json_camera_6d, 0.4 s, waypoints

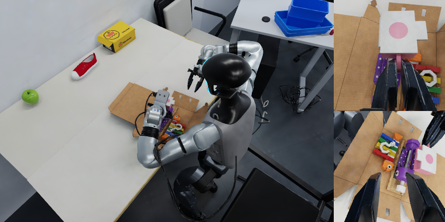R 115 -101 1037, -36 92 16, -92 -32 -23, 30. L -10 -10 1035, 24 -13 96, 94 27 -20, 5. Camera 958, 0 -59 -81
{"right": {"position": [0.115, -0.101, 1.037], "rotation": [0.157, 0.226, -0.961, -0.918, -0.325, -0.226], "gripper": 0.030}, "left": {"position": [-0.010, -0.010, 1.035], "rotation": [0.230, -0.955, -0.188, 0.942, 0.267, -0.203], "gripper": 0.005}}

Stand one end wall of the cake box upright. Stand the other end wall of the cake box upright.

{"right": {"position": [0.148, -0.107, 1.063], "rotation": [0.456, 0.339, -0.823, -0.771, -0.310, -0.556], "gripper": 0.030}, "left": {"position": [0.054, 0.010, 1.082], "rotation": [0.232, -0.966, -0.115, 0.950, 0.250, -0.186], "gripper": 0.000}}
